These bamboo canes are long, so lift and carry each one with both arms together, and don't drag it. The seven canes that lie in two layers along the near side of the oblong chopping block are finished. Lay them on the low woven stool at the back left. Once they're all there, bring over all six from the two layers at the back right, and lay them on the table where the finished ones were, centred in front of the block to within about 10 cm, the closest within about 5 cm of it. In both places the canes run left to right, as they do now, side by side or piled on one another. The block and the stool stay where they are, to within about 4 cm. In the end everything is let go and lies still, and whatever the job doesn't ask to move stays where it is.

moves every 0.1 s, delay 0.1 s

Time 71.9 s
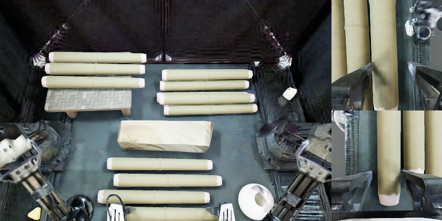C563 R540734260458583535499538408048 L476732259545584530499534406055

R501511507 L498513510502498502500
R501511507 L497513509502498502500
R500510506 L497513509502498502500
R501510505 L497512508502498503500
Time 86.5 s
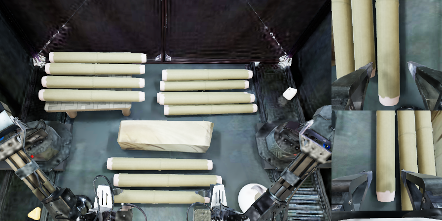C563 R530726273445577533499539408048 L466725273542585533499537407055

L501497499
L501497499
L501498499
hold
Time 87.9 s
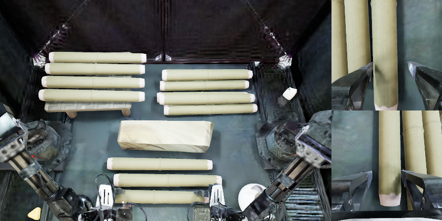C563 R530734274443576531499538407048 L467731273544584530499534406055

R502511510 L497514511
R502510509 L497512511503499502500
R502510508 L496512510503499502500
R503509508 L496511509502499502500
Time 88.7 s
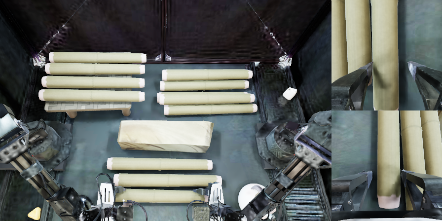C563 R529734275443575532499538408049 L467732275545584531499535406055

R503508505 L496510505
R503508506 L496509505
R503508506 L496509505
R503507505 L496509505
R503508505 L496509505
R503508505 L496509504
R503508505 L496509504
R503508505 L496509504
R503508505 L496509504
R503508505 L496509504
R503508506 L496502502
R503508507500502498500 L496494501
R504508507 L496495500
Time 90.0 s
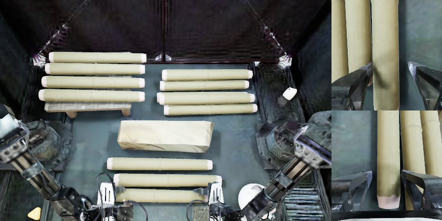C563 R529735276443575532499538408049 L467732276544584532499536407055

R503507507 L499495499
R503504507 L500500500
R502504507 L500504502
R503504508 L500507504
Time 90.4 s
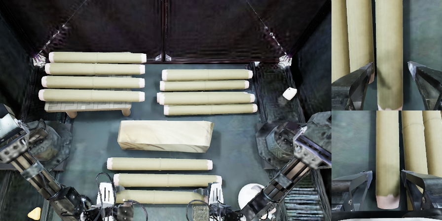C563 R530736275444576532499538407048 L466732276543585532499536407055

R501503506 L499510506
R501502505 L498510506
L498508506
L498506506
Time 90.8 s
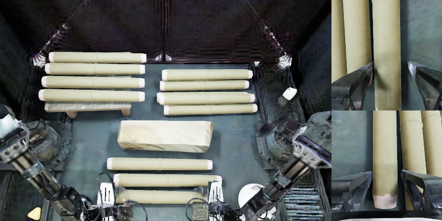C563 R530736277445576533498538408048 L467733275544584531499535406055

L497505506
L498505505
L498505506
L498504505
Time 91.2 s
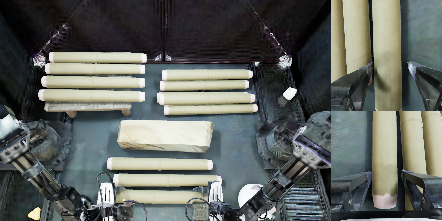C563 R530737277445576533498538408048 L466734276543585532499536407055

L499503503
hold
hold
hold
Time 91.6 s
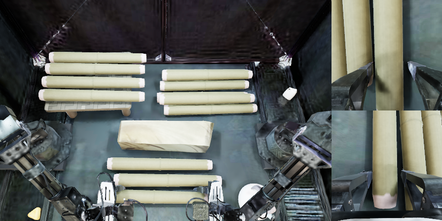C563 R530737277445576533498538408048 L466735277543585532499536407055

hold
R500499499500500500481 L500499500499501500474
R500499499500500500481 L500499500499501500474
R500499500501499500488 L499500497499501499483
R500499500500499500488 L499500497499501499483
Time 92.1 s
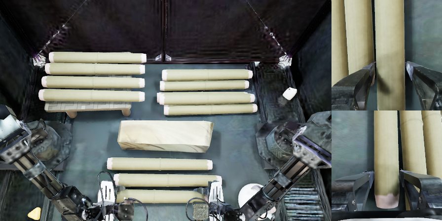C563 R530737277445577533498538408042 L466735278542584533499537407047

R500499500500500500488 L500500497499501500483
R500495500 L499495497
R500490500 L499491497
R499476501 L499476499
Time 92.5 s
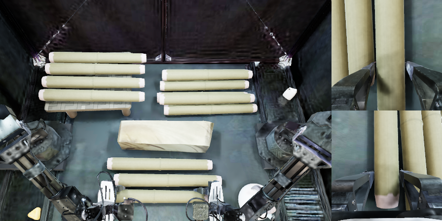C563 R530736277445577533498539408042 L466735278542584533499537407047

R498462502 L498462499
R492453514 L493451510
R487449526498499502490 L488447521497501499490
R480451544497498503490 L480450541496500499490
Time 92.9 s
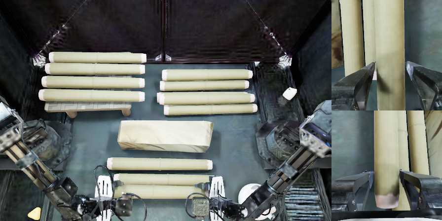C563 R528723282445577533498538408042 L464721283542585533499537407047

R476455557497498504490 L476454554496500499490
R473461566497498504490 L473460562496500499490
R472464568496498504490 L472465564496500499490
R470468568496498504490 L471469565496500499490
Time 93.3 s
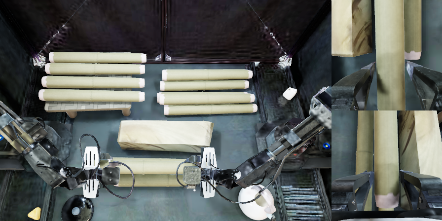C563 R519709304442576529499535406042 L454707304542586530500533406047

R469470568495498505490 L470471566496500499490
R468471567495498505490 L469474566496500500490
R467471566495498505490 L468477566496500500490
R469473558495498505490 L471481559497500501490
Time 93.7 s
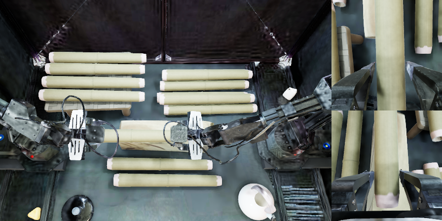C563 R508700330439575525500532405042 L444697328544586526500529404048

R471477552495499505490 L473484553497500501490
R473482544495500505490 L475489546497499502490
R474484541495500504490 L477490544497499502490
R475485540495500504490 L478489543497498501490
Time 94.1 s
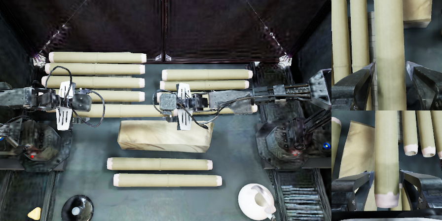C563 R500695346436574522501529404042 L436692344545586524500527404047

R476485541496500504490 L479487544498498501490
R474483546496500504490 L477485549498497500490
R472483552496501503490 L476484555498498501490
R469481561496501503490 L471483565497497500490
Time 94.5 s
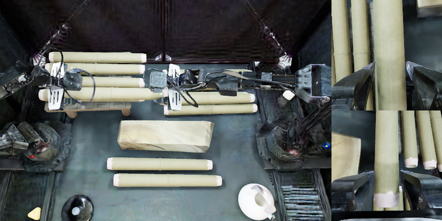C563 R490690363434573518502526404042 L426687362543587523500526403047

R466480567495501504490 L468481572497497500490
R464480573496500505490 L466483576498497500490
R463481575496500505490 L465486578498497499490
R466487568497500505490 L467493571
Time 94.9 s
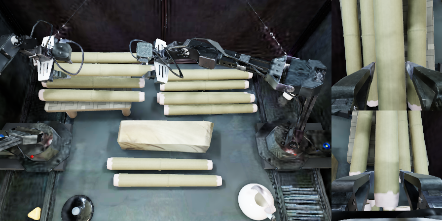C563 R478687387433573515503522403042 L414683386541589520500522402047

R470493561498501505490 L471499565
R477502545499501505490 L478509550
R483509533499501504490 L483516539
R490515520500501504490 L490522525
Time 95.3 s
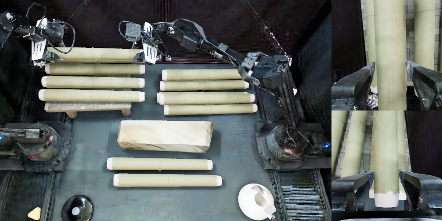C563 R469692403433573513503520402042 L406688402541589518500520402047

R494518511500501504490 L494526516
R496516505500501504490 L496524509
R497513502499501504490 L496520507
R497505501499501504490 L496513506
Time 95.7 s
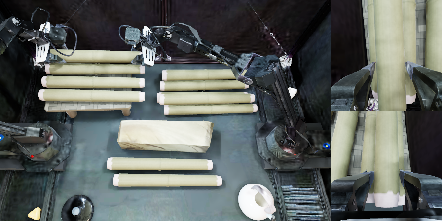C563 R469700406432572513503521402042 L405696404541589519500521402047

R497500501499501503490 L497509506
R497496500499501503490 L496504505
R497493500499501503490 L497501505
R497493500499501503490 L497500505
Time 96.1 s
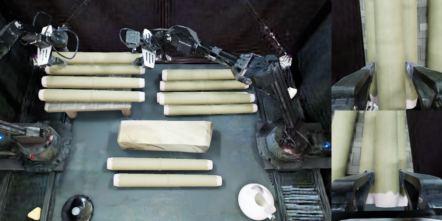C563 R469702406432572513503521402042 L405699404541589519500521402047

R497492500499501503490 L497500505
R497492500499501503490 L497500505
R497492500499501503490 L497499505
R497492500499501503490 L497499504
R497493499 L497499504
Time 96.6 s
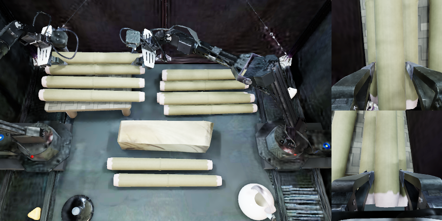C563 R468702406431572513502520402042 L404699405542589520501521402047

R499494500 L498499503
R499495500 L499498502
R500496500
R500497500
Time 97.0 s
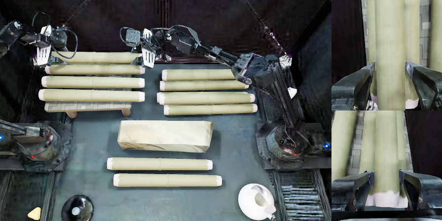C563 R468701406431571513501519402042 L404699405542589520501522402047

R500496499
R500496500
R500497500
R500497500
R500497500
R500497500
R500497500
R500497500
hold
R500498499
R500498499
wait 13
R500503501 L500503500
R500506502 L500504502
R500508503 L500506502
R500511503 L500508502
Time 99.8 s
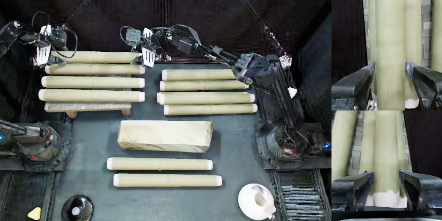C563 R468701407430570514501520402042 L404699406542588521502522403047

R500510504500500499514 L500507503499500501514
R500510503500500499506 L500507502498501501508
R500505502 L501500501499501500505
R500500501 L507492497499503499500
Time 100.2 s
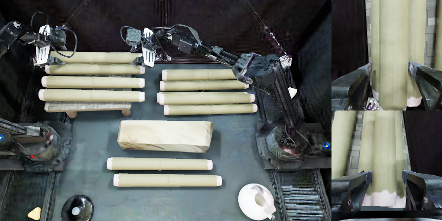C563 R468701407430570514501520402049 L402700407540589522504522403056

R501485495 L509479490499503499500
R501470490 L511466485500504500500
R508462472500500499500 L519463468501505500500
R514466453501500497500 L526467453501505500500
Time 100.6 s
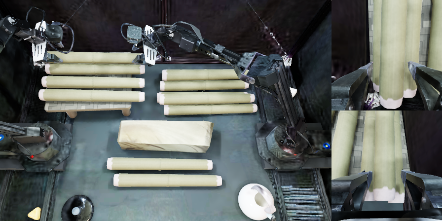C563 R470695406431571514501520402048 L402692405540589522506522403055

R520480437501500495500 L535479439501506499500
R524494430500501493500 L537492432500507500500
R529508428501501492500 L540506428499507500500
R533516429501501492500 L542514426499507500500
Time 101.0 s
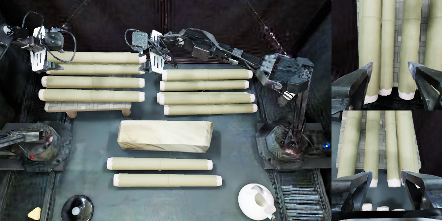C563 R479685386435574516500521402048 L411683386540588525507524403055

R535524430501500493500 L542521426499507500500
R535528431501500493500 L541525428499507501500
R532530438501500494500 L537527434499508501500
R529530443501500494500 L534527440500508502500
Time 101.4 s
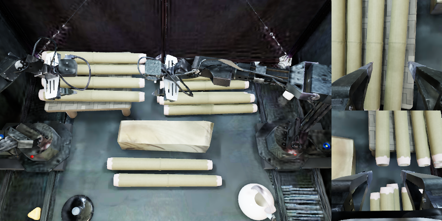C563 R494690359441578518499521402048 L427688361543587524508523403055

R527531449501500494500 L529527445500508503500
R526531452502499494500 L529526447501508503500
R527533449502499495500 L529528446502508504500
R529535446502499495500 L530530444503508504500
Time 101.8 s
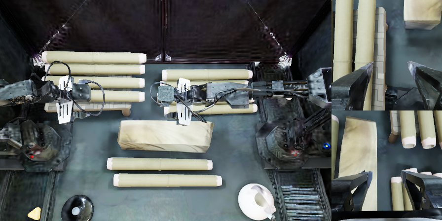C563 R505696342444580520497522402048 L438695343545586522509520402055

R532538440502498494500 L532534439503509504500
R535540437502498494500 L534536435504509504500
R537542435503497494500 L534538433504508504500
R539543434503497494500 L536535431504508503500
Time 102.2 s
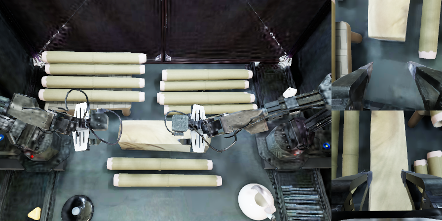C563 R518706321447582520496521402048 L451706323543588520507519402055

R540543435503497494500 L537534431504508502500
R540543436504498494500 L537534430504507501500
R537543442505498494500 L533532434503507501500
R535542448505497494500 L529529439503507501500
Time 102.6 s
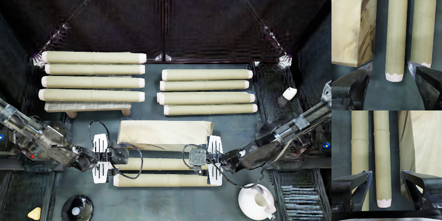C563 R531716299449584519496520402048 L465717301542588521506520402055

R526535464505497495500 L520523455503507501500
R518530477505498496500 L512517467503506501500
R510523491505499497500 L504509479502506500500
R505518498505499497500 L498504486502505500500
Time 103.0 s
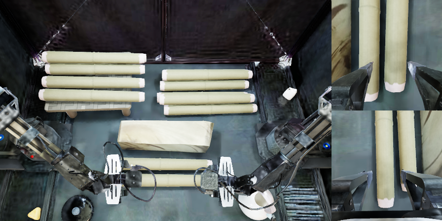C563 R538721288450584519498521402048 L473723291542588521505521402055

R504516502505499497500 L495503490502505501500
R503515501505499497500 L495502490502506501500
R503515502505499497500 L495502490502506501500
R503514501504499497500 L495502491502506501500
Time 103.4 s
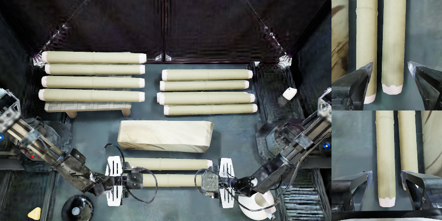C563 R538723289450584521498523403048 L473723290542588521504521402055

R502510500503499498500 L496502493502504500500
R501506500 L497501497502502500500
R501504500 L498500499
hold
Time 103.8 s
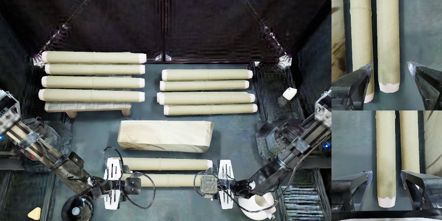C563 R539725289451585522499525403048 L472723288543588520500523403055

hold
hold
R500505501 L500506501
R500510502 L500512502
R500518504 L499519505
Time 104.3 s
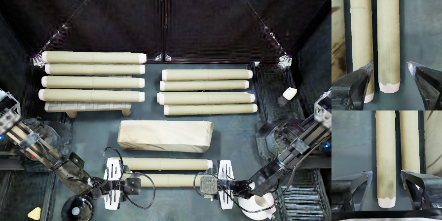C563 R539727289451584523499525403048 L472724288543588521501523403055

R500523506 L498525508
R500522506 L498523508
R500517507 L499519508
R499512507 L499514509
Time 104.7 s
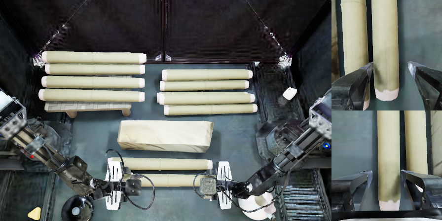C563 R539733289451584522500525403048 L472731289544588520500522403055

R499510506 L499512508
R499507504 L498509506
R500504503 L497507505
R500502502 L497504504
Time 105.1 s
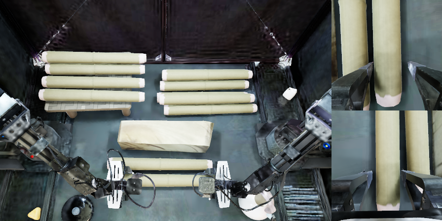C563 R539736291451584523500526403048 L472733290544588521500523403055

R500501502 L497504503
R500501502 L497504503
R500501502 L497504503
R500501502 L498502503
R501501502 L499501502
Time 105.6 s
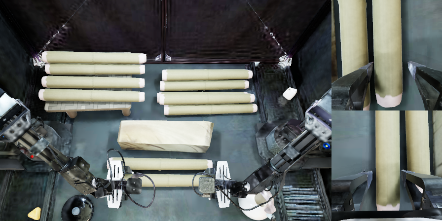C563 R539736291451584522500525403048 L472734291543588521500523403055

R500500502
hold
hold
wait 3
R500500500500500500482 L500500500500501500475
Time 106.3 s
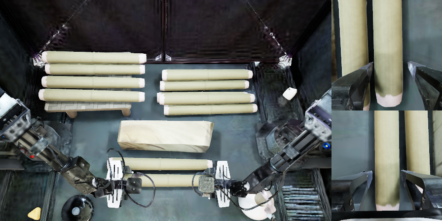C563 R539736291451584522499525403048 L471734291543588521500523403055

R500500500500500500482 L500500500500500500475
R500500500500500500487 L500500498499501500483
R500500500500500500487 L500500498499501500482
R500500500500500500487 L500500497499501500482
R500496500 L499496498
R500491500 L499491498
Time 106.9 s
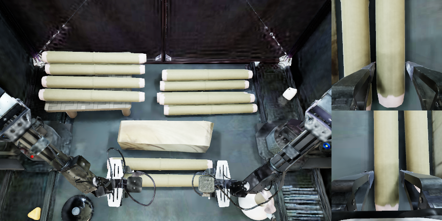C563 R539736291452585523499525403043 L472734292543588521501523403048

R499478501 L499478499
R498465500 L498465498
R491454511499499502490 L491453508
R483449521498499503490 L484447519
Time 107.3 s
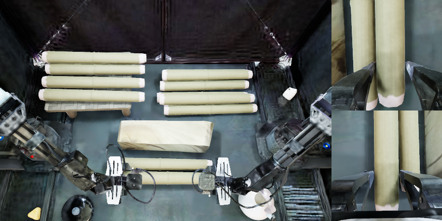C563 R538727293452585523499526403043 L471726294542588521500523403048

R473448537498499504490 L474448535498500499490
R466450546497499505490 L468451546497500499490
R462454553496499507490 L462457553497500500490
R459457555496499508490 L460462555497500500490
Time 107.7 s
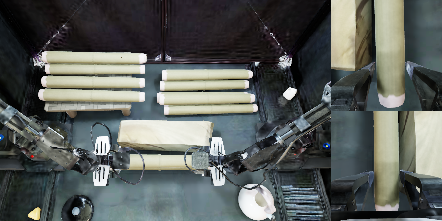C563 R528712310449583521500524403043 L460708309543588519500521402048

R457460555496499509490 L458467556497500500490
R455461555496499509490 L456471557497500500490
R455464553496499509490 L457475555497499500490
R456469553496499507490 L458478553497498501490
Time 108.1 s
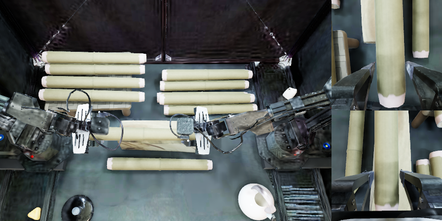C563 R513701330442580517501521402043 L446697330544588517499519402048

R459473547496499506490 L462482547497498501490
R462476542496500506490 L465485543497498501490
R465477538497500506490 L468486539497498501490
R466478537498500506490 L470486538497498501490
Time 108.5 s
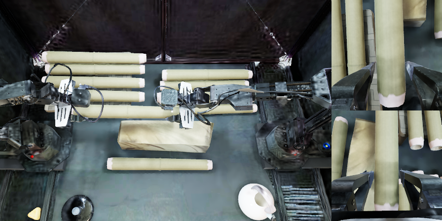C563 R500694346438578513501518402043 L433691346544588516499519402048

R466478540498500505490 L469485541497497501490
R465478542498500505490 L468484543497497500490
R460475550498500505490 L463483551497497500490
R456474556498500505490 L459482557497497500490
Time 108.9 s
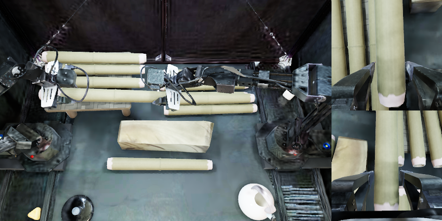C563 R488690360436576511501515401043 L420686360543589515499518402048

R454476560499499506490 L456484561498497500490
R453476561499499507490 L455487562498497500490
R458483554499500506490 L459495557499497500490
R463488548500500506490 L464501550
